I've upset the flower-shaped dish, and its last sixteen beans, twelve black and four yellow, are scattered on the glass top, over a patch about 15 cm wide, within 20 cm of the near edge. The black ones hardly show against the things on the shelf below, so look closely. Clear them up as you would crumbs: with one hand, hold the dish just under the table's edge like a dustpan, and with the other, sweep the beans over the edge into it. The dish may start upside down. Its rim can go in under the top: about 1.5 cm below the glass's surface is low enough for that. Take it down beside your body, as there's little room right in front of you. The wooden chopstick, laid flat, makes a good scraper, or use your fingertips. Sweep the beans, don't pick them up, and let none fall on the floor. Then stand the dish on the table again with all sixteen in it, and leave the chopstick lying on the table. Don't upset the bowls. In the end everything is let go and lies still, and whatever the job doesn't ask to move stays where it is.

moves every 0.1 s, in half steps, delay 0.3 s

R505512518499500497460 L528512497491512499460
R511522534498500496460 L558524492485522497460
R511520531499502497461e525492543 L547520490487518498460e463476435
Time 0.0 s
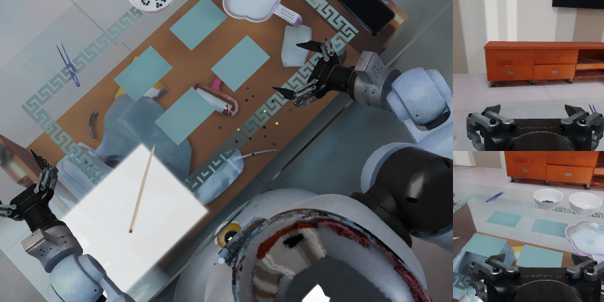C579 R530763345428557540548500588104e628723237 L390765295444530577581499559104e495758169

R511520531498502496480e528486545 L549520494488518497460e453472436
R512528532496500495491 L562526493482524498464
R510520528 L552522493487520498476
R510522528497502498500 L548520493487518498490
R512526537498500496500e521490552 L560526492483524496500
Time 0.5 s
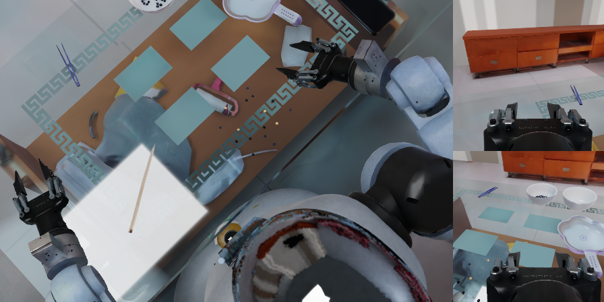C579 R532767352430559540549500587057e632723245 L401770293458540581589503545043e488754158

R509520530e524482547 L549518494488518497500e462474463
R513524528498500496500 L548520493487518498500e456472464
R513528535496502495500 L563528491482526498500
R511520531 L550520492488520497500
R509520530498502496500e518482543 L548518493489518498500
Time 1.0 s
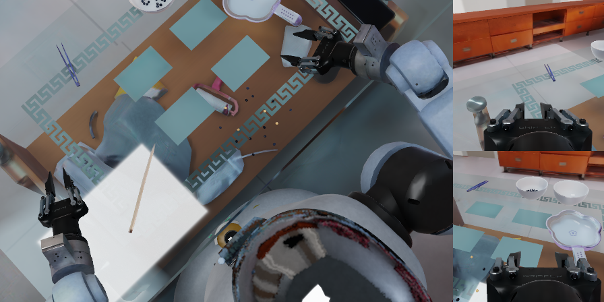C579 R535772360432562539549500587055e636722255 L414776292473551582596506528027e480748149

R512526537e522476555 L563526491485524497500
R513522528 L548520493487518498500e447470482
R514526526496500495500 L547516495487518498500e439470487
R512524537496500495500 L560522492484524499500
R511518531e510482543 L548516496489520498500
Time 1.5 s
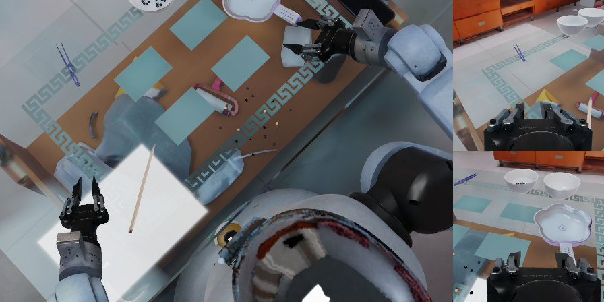C579 R537777368434564539550499586055e638720265 L429783289490562578599505509027e470742143

R510520528498502496500e511476541 L543516497489518498500
R511526527 L547520495487518498500e412452502
R510522528 L547520495487518498500e399440505
R506512516 L525512495492512502500
R506510513499500497500e509476530 L521508497494510501500
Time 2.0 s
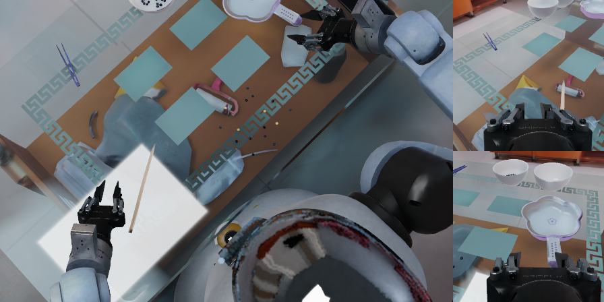C579 R540782375436567538551500586055e640717275 L442788287504570571600503491027e458736142

R505510515e512470537 L524508496494510498500
R507512514498500496500 L524508496494510498500e450470515
R506512509 L516508498494508501500e455472514
R503508509 L513506499494506501500
R502506508e507478522 L513504499496506499500
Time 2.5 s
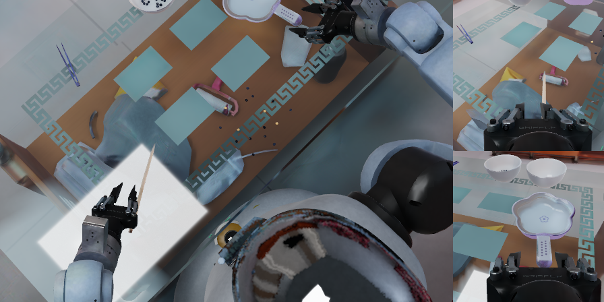C579 R541785380438568538551499586055e641714281 L450791286512575565598501481027e443727143

R502504508e508472524 L511504498497506501500
R506508506 L509506497497504501500
R507510504 L509508497496504499500e476484511
R502506504498500499500 L506504499e473480511
Re503486514
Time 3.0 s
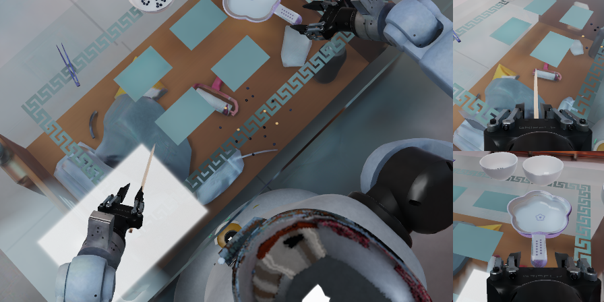C579 R542787383438569537551500586055e642711286 L453792285515577562597500475027e436723146

Re504486512
hold
hold
hold
hold
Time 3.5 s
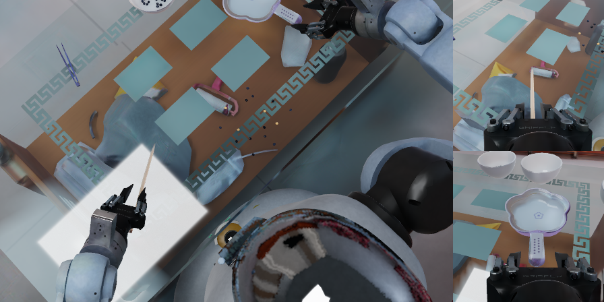C579 R542788383438570537551500586055e642709288 L454793285517578560596500474027e432720148

R487514508 L502512501
R477526514501502498500 L502524501500502500500
R476526515 L504526501e487494508
R486514507 L503516499e482486510
R490512508e498490525 L500512500
R487512508e497488527 L500512500
R488514507 L500512500
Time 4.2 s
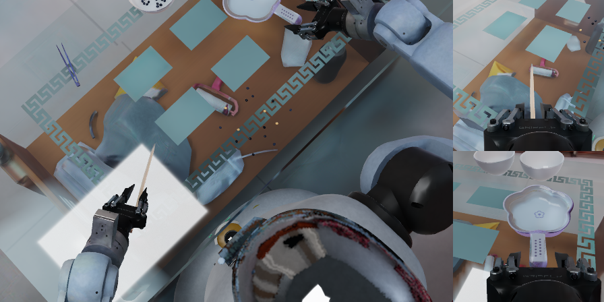C579 R539792385439570538552499585055e640711291 L455796285517578560596500473027e431720149

R491510506 L502510501e485490509
R491508506 L504510501500502500500e482486510
R491508506 L501510498
R491508506e496494517 L500508500
R493506507e498492518 L500508500
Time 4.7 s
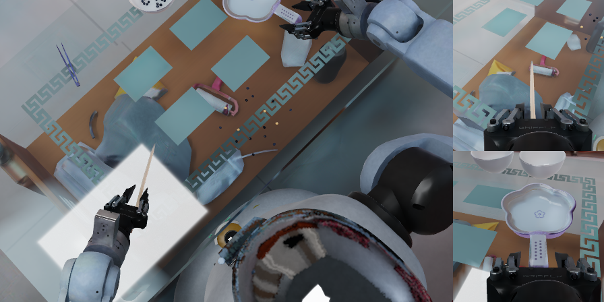C579 R536795386439570538552499585055e639711296 L455799285517578560596500473027e429719150

R495506504 L502506501e487490508
L504502501e487488508
hold
hold
hold
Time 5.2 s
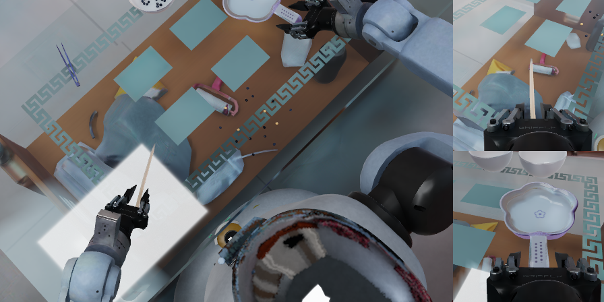C579 R535797387439570538552499585055e638711298 L455801285517578560596500473027e427717151

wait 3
R500498500500502500460 L500500500500502500474
R500500500500502500460 L500500500500502500474
R499500497499500502460 L497500501500500500484
R501500498499500502472
R502500501500500500472
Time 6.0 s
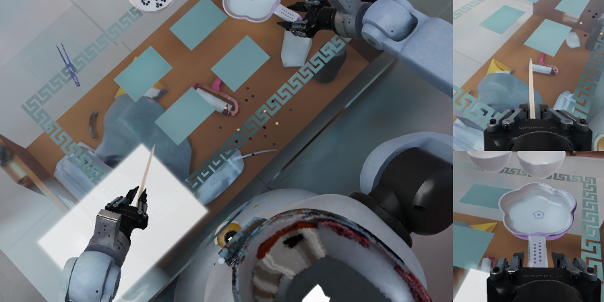C579 R535797388440570538553499585037e638711298 L455801285518578560596500472010e427716151

R502500501500500500472
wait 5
R514466475 L507478507
R526430453500496500490 L513454516
R527446437500490500490 L522456529503506499497
R531480434500488500490 L527472535503508499497e481504533
R537500433500490500490 L527486532502508501497e479504539
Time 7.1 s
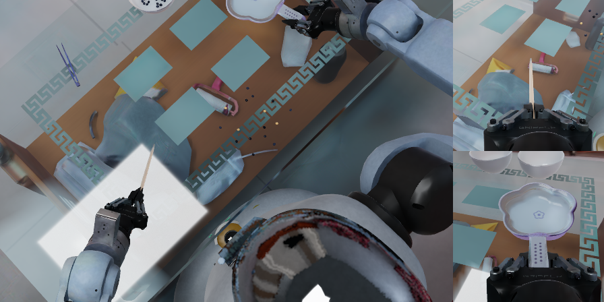C579 R537793385439570538552500585028e640708295 L455799285518579559596499472004e426716152

R522498459500494500490 L517492521502506501497
R520498458500492500490 L517498521500506500497
R528496447502490501490 L524500525499508502497
R537502433500490500490 L529498533500508500497e479504546
R521500457500494500490 L519498522e475488534
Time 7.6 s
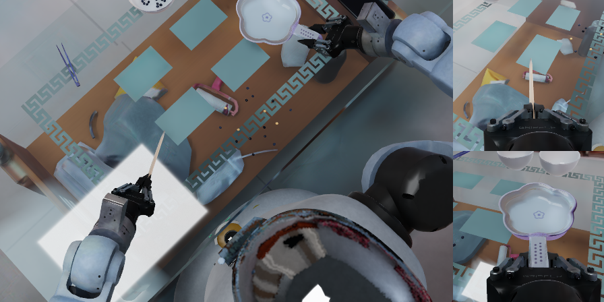C579 R545788371436570533545500589028e646700283 L461794292521578559594499467004e423718158

R522498459500494500490 L515498522501506503497
R527496448500490500490 L523500527502510501497
R535500435498490499490 L530498531500510500497
R522498459500492500490 L516500520e479488536
R523498458500492500490 L519498522502506501497e478484538
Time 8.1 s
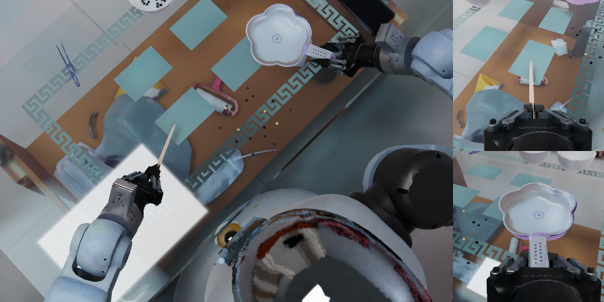C579 R552788358434570528538499592028e649694273 L466794298524578557592500462004e419719167

R530498448502490501490 L521500526502508501497
R537502436500490500490 L527498532500510500497
R522500459 L517500521500506500497e484488540
R522498459500494500490 L516498523502506501497e480480542
R526496445500490500490 L522502524501508503497
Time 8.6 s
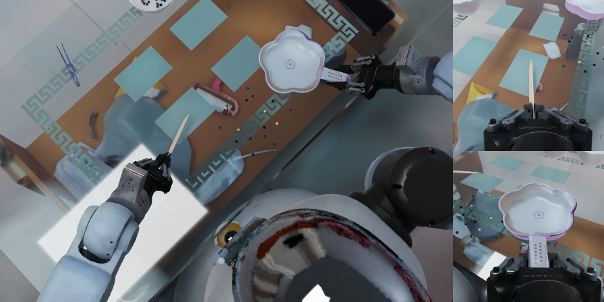C579 R560788345432570522530499595028e650687264 L472794304528578556590499456004e416719177

R537500436498490499490 L527498532500508500497
R522498459500494500490 L518500519e485482541
R524500460500494500490 L516500520500506500497e482474546
R528500447500490500490 L520500525501510503497
R537502436498490499490e491478458 L527498532502510501497
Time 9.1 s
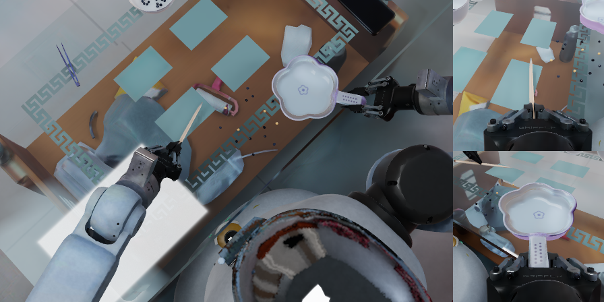C579 R567788332430570517523499597028e650680255 L477794310531578554587499451004e414718187

R525502459e494490470 L517500521500506500497
R525500462500494500490 L517502518499506502497e487472549
R530500448500490500490 L522502524499508502497e484464561
R542504436498492499490 L525498531501510503497
R525502459 L515500522
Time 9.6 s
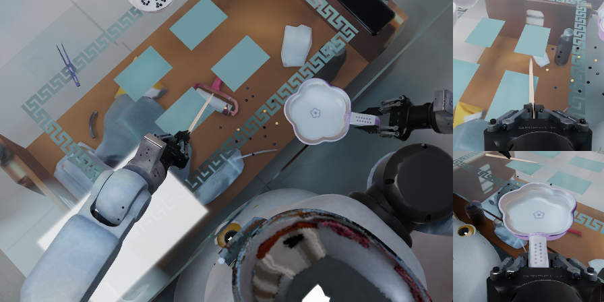C579 R574788320429570512516499599028e648675248 L482794316535578552584499446004e412715197

R526502457500494500490 L518502519500506500497e495476544
R529500445500490500490 L522502524500508500497e494468556
R541504434498490499490e482494455 L522500531501510503497
R525502459500494500490e484508459 L514500519499506502497
R520520473500496500490 L521500523500506500497
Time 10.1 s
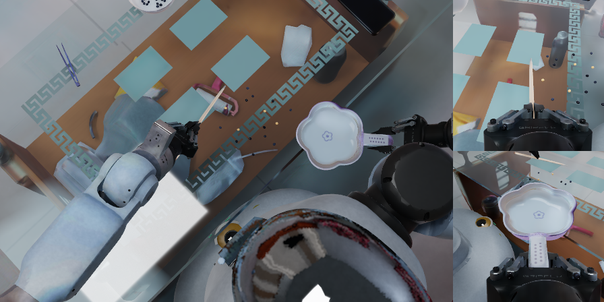C579 R581788308428569506508499600028e646671242 L488794322538578550581499441004e410710209

R520538465500492500490 L530502534500510500497e508470565
R519536467e493530481 L528500530502510501497e505460565
R507546486e494550484 L520500532501510506497
R498564499 L529504536499510502497
R496550502 L526500529500508500497
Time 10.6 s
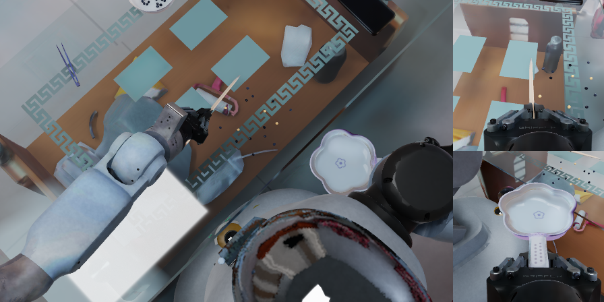C579 R588793296429570501501500600028e644673236 L495793329542578547576499435004e411706221

R491548506 L521502530502508501497e516478549
R486562507 L530502539500510500497e522474562
R485544505 L522500529499508502497
R468518512e492534497 L508512517
R454506520e493528496 L506520509499504502497
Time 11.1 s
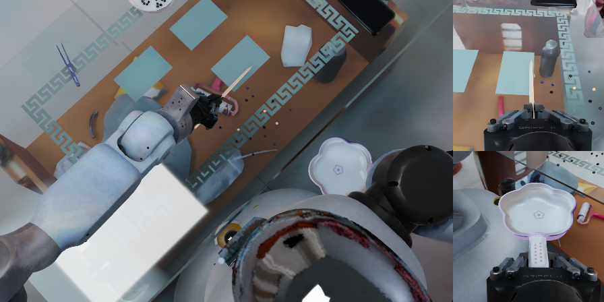C579 R588806295429570501501500600028e643684236 L502794337545578544571499429004e415702233

R443498525 L511522505
R465498513 L505514503
R470498509 L506512499
R472500510 L504512498e503494507
R468496512 L505514496e503494507
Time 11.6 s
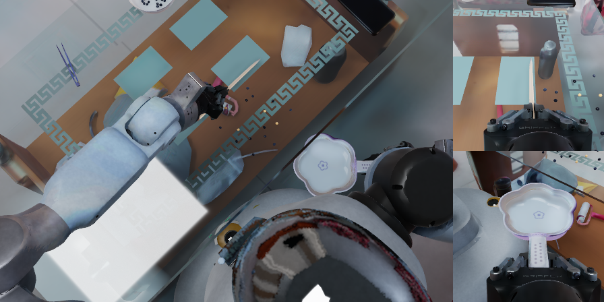C579 R580810299429570501501500600028e642692236 L504796341546578542568499427004e418700240

R473498509 L501510498
R477498506 L502506501
R480498506 L503506499
R483498508 L503506499
R484500506 L504506498
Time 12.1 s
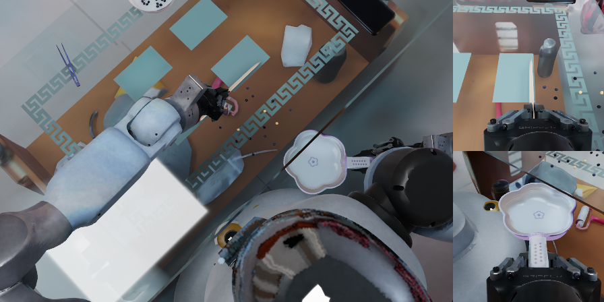C579 R575810301429570501501500600028e642694237 L504799341546579542568499427004e419700241

R482500505 L504506498
R483498503 L504506498
R488498504 L504506498
R493498503 L504504498
R494500501 L505502496
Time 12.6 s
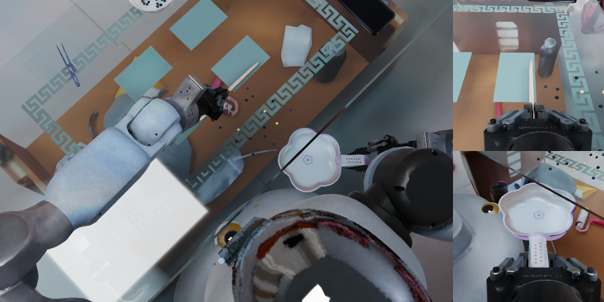C579 R572810302429570501501500600028e642696238 L504800341546578542568499427004e419701242

L505502496
R497500501 L504502498
R497498501 L504502498
hold
hold
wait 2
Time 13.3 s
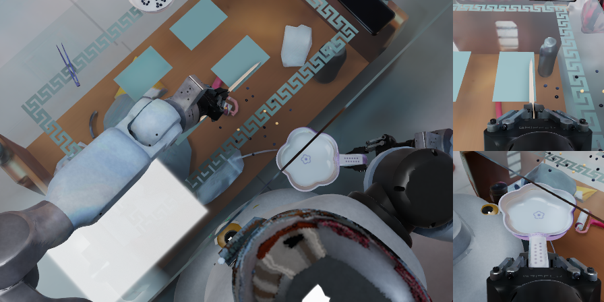C579 R571810302429570501501500600028e642696238 L504800341546579542568499427004e419701241

L513502487503500499497
L525502476
L538504460
L541500455
L547500450
L549502446
L549502446498510499497
L548500445498520499497
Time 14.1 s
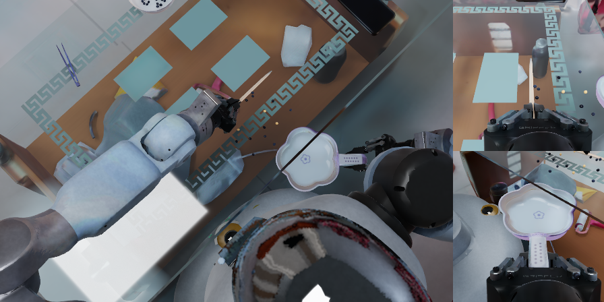C579 R571810302429570501501500600028e642696238 L512800334545578543568501427004e419704240

L539500447500526500497
L538502446500530500497
L533502445499528502497
L529502445499526502497
L524500449499522502497
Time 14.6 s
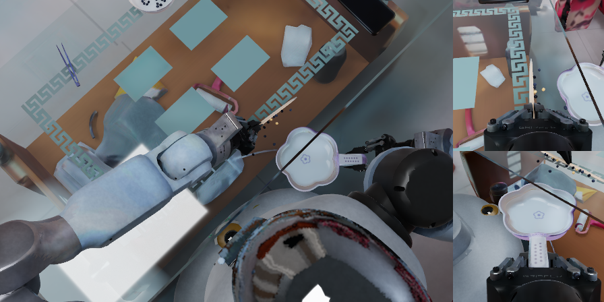C579 R571810302429570501501500600028e642696238 L524800320552577536557500418004e419704239

L517500456499518502497
L513502465500510500497e496510488
L509502475e495518482
L511500476
R498500499 L508500477
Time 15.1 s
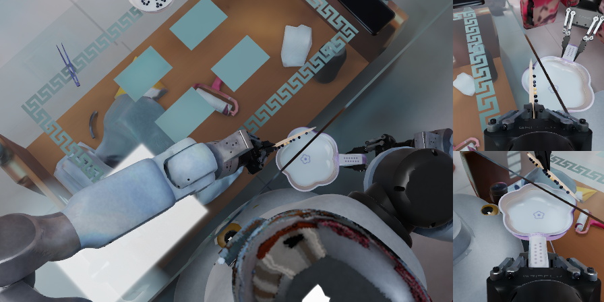C579 R571810302429570501501500600028e642696238 L531800308558578525539500408004e419700241

R491500492 L507500478
R484502485 L507502478
R470500469 L507502478
R460500459 L507502478
R452498452 L507500478
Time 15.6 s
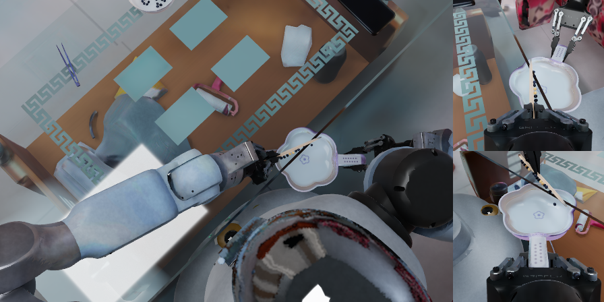C579 R570810302429570501501500600028e642696237 L534800302558578525539500408004e418703239

R451496454 L507500478
R455496456 L506502480
R457498460e502486494 L505502482
R473498475e508484510 L503502488
R479498474 L503500488
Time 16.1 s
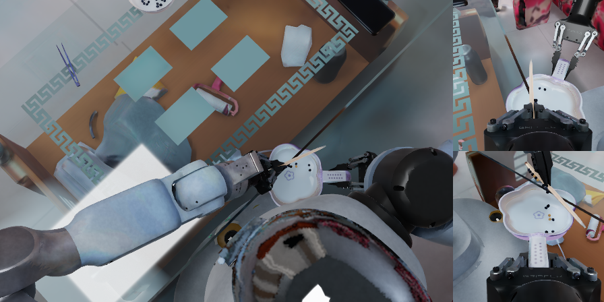C579 R560810292429570501501500600028e639695231 L536800297558578525539500408004e418704237

R479500477 L503500488
R478498476 L503502488
R484498485e508488513 L500502493
R489500491e513488520 L500502488e499492504
R494500491 L502502487e500492507
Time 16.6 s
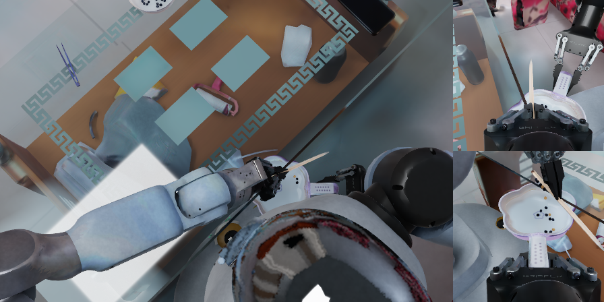C579 R553810285429570501501500600028e639693230 L538800294558577524539500408004e417705236

R495500492 L503502485
R498500496 L502500494
Re507494512 L502500494
Re507492514 L501500491
L503500488
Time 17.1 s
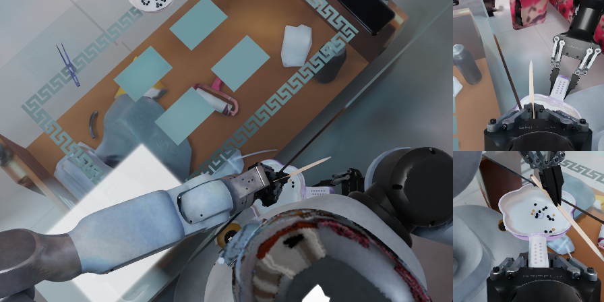C579 R551810283429570501501500600028e641692232 L539801291558578524539500408004e417704237

L502502489
L501502496
hold
hold
hold
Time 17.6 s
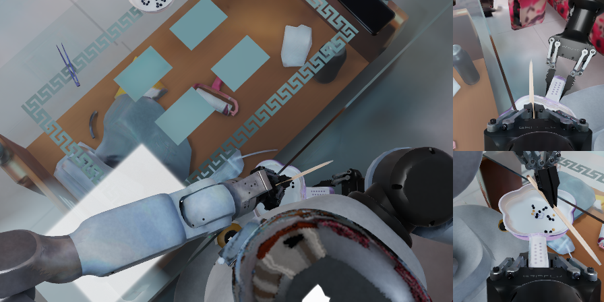C579 R551810283429570501501500600028e641691233 L540800289558577524538500408004e417705236

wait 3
R528500504 L490482505
R559500508 L482462510
R568504509 L481458514
R568506509 L468472505500498500497
R570504510 L448486495500496500497
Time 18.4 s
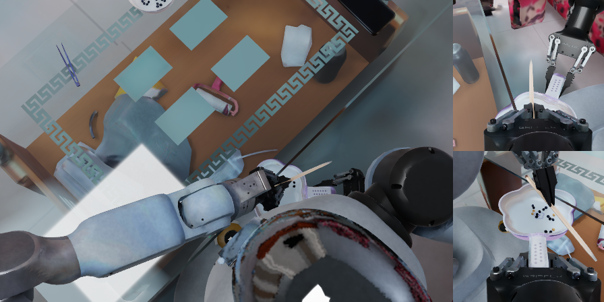C579 R554809284428569501501500600028e642690234 L539799289558578524539499408004e417704235

R568506509 L451492494e476458475
R568502509 L450496489500496500497e479458474
R573498509 L441496488499496502497
R565500507 L446500488499496502497
R540476505 L446498488502496501497
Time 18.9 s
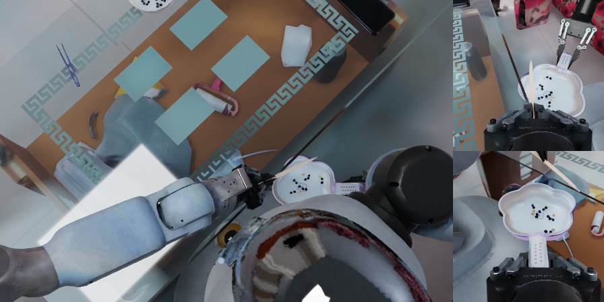C579 R570810286428569501501500600028e644684237 L529794289558577526541499409004e411696229

R519448503 L436498484500494500497
R509456501 L452498490
R503452499 L451498492502496501497
R500440500 L439498487502496501497
R500454500e487472472 L450500489
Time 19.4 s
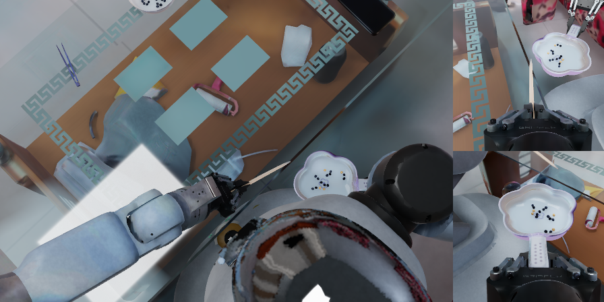C579 R580804287429570501501500600028e645676238 L515794286556578528545499411004e406688218

R481464514e489494476 L452498490500496500497e492490450
R463464535 L439498487500494500497e491488434
R467470529 L449498493500494500497
R463488528 L454498494500496500497
R453498539e506538509 L444498490500496500497
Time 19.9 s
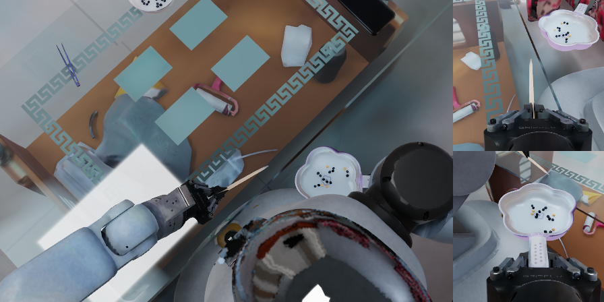C579 R578793289429570501502501600028e643669234 L502793283555578530548500412004e403684207

R448496543e506542509 L443500492
R448496543 L447502494502496501497
R447498544 L443502492502494501497
R451496542 L449504490
R451496542 L467512495
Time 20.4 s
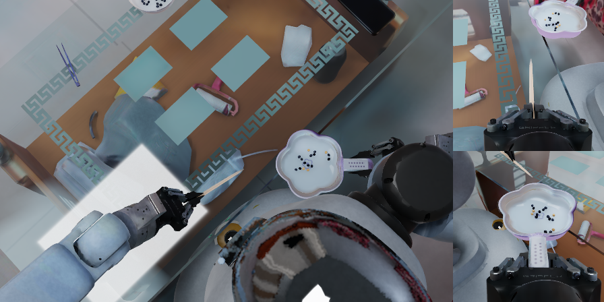C579 R568790297429570501501501600028e645674238 L490793280554578532551499414004e402681196

R446498546 L478520500e500514488
R448496540 L485522497500498500497e502516489
R450496539 L493522500
R447498544 L497522501
R449496541 L498522499
